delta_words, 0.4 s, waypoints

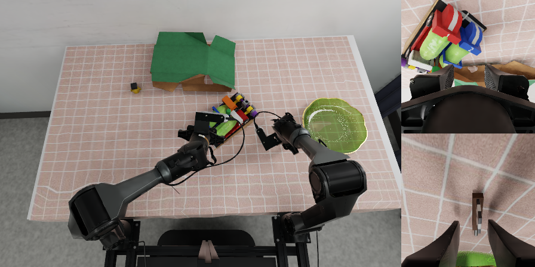R 320 892 325, 35 93 13, -38 1 92, 34. L -6 755 316, 9 77 63, -99 -1 15, 43. Camera 915, -2 93 37, 100 2 0

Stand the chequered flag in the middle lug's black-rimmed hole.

R right 3 down 11 away 3 cw 1 tipleft 1 close 34 L right 0 tipaway 0 open 1
